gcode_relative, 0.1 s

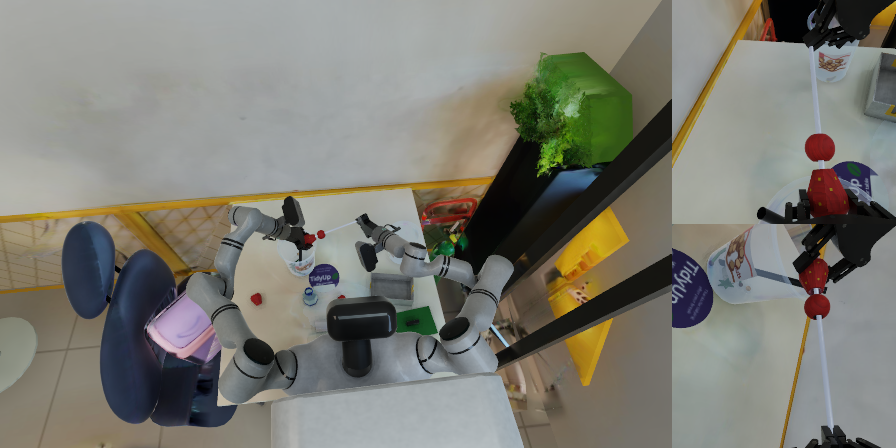R 497 -74 221, 75 36 -55, 49 25 83, 5. L 460 115 187, 19 -47 -86, -97 -21 -10, 40. Camera -148 41 1277, 52 -3 -85, -9 -100 -2

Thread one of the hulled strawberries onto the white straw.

T1 G91 G1 X0.0 Y0.0 Z0.0 A0.0 B0.0 C0.0 S0.0
T2 G91 G1 X1.2 Y-2.2 Z-0.1 A0.0 B0.0 C0.0 S0.0
